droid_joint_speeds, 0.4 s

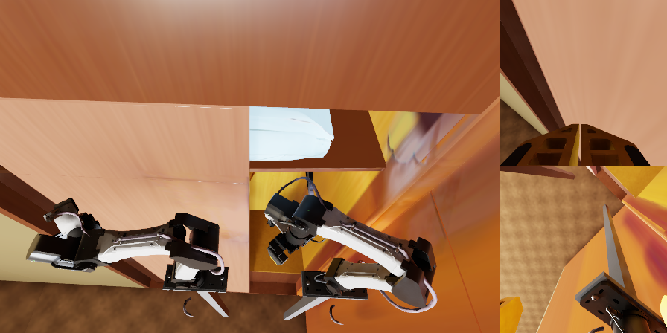R joints 59 67 58 -78 -4 17, 81 -69 154, -4 8 -100, 67 -74 -9, 94. L joints 93 68 53 -27 49 36, 105 547 247, 72 54 -44, 59 -81 -3, 0. Camera -171 42 985, 54 2 -84, 5 -100 0

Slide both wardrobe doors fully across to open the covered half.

[0.15, 0.04, -0.02, -0.01, -0.07, -0.01, 0.00, 0.03, 0.52, 0.21, 0.38, 0.23, -0.06, 1.00]
